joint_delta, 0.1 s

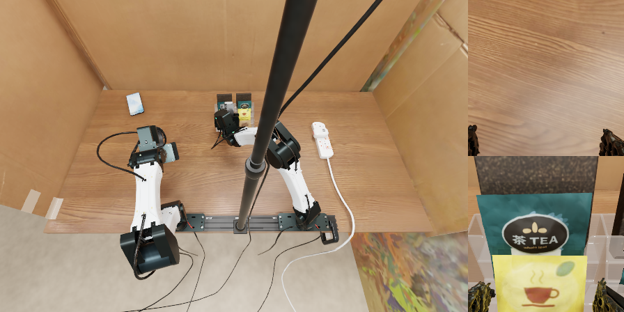R joints 40 133 84 19 33 18, 511 68 83, 90 6 -42, 6 -100 -1, 61. L joints 14 52 42 -45 -1 -1, 241 315 172, 55 15 -82, 26 -97 0, 76. Camera -170 41 899, 48 -1 -88, -1 -100 1

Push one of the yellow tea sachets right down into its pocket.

R514494438620545458499 L500500500500500500501
